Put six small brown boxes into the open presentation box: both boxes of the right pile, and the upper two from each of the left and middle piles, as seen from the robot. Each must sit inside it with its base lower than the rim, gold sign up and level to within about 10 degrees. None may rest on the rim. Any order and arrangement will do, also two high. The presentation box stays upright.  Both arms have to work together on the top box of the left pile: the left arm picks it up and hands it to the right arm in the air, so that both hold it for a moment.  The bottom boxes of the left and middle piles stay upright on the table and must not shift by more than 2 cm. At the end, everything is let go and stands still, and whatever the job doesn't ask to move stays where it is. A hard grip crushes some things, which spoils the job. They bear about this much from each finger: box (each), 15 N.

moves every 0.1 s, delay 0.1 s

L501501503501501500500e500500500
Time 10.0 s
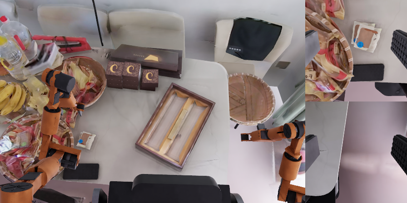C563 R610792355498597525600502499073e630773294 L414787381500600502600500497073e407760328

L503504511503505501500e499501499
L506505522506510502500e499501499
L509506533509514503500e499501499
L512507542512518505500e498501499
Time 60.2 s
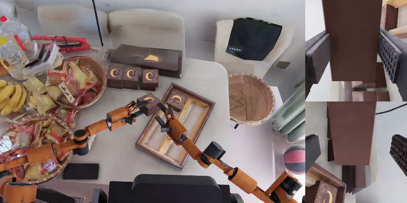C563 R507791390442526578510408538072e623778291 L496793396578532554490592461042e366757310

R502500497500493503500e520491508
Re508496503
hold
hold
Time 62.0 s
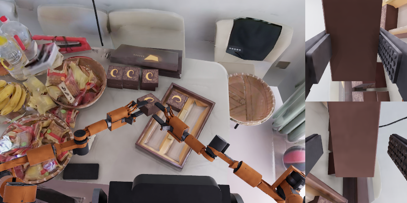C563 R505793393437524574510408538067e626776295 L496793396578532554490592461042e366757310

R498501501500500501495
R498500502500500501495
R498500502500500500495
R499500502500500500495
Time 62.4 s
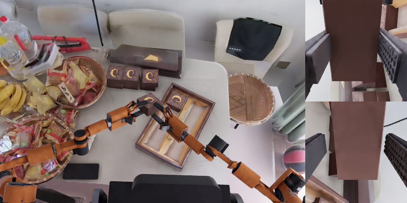C563 R504793393436523573511408539059e625777294 L496793396578532554490592461042e366757310

R499501501500500500495
R499501501500500500495
R498500502500500500495
R498501502500500500495
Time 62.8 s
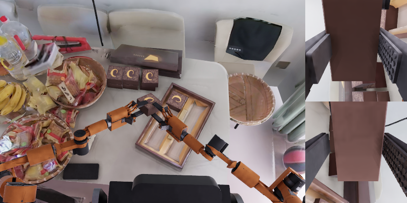C563 R504793394436524574511408539052e624777294 L496793396578532554490592461042e366757310

R498501502500500500495
R498500502500500500495
R499500501500500500495e496502497
R500500500500500500495e497502496
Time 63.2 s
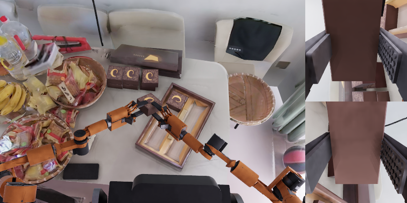C563 R503793395436523574510408538045e623777294 L496793396578532554490592461042e366757310

R500500499500500500495
R500500500500500500495
R500500500500500500495
R500500500500500500495
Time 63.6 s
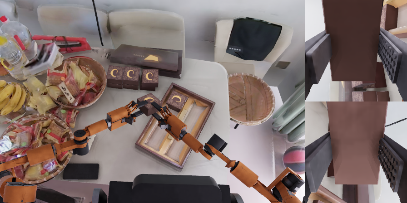C563 R503793395436523574511408538043e623777294 L496793396578532555489592461042e366757310

R500500500500500500495
R500500500500500500508
L500500500500500500531
L500500499500500500531
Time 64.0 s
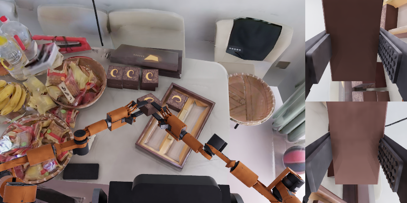C563 R503793395436523574511408538043e623777294 L496793396578532554489592461058e366757310

L500500500500500500523
L500500500500500500507
hold
hold
